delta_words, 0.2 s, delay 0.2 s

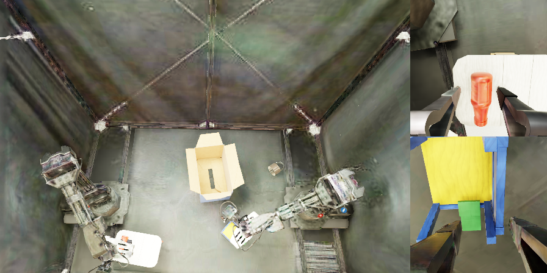R 176 1129 101, -1 100 0, 68 1 73, 40. L -321 1114 61, 1 99 13, 99 1 -16, 51. Camera 1239, 1 90 44, 100 -1 0

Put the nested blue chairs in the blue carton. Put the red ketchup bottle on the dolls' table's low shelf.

R right 3 down 4 away 5 tipaway 1 cw 1 tipright 1 open 1 L down 1 open 1
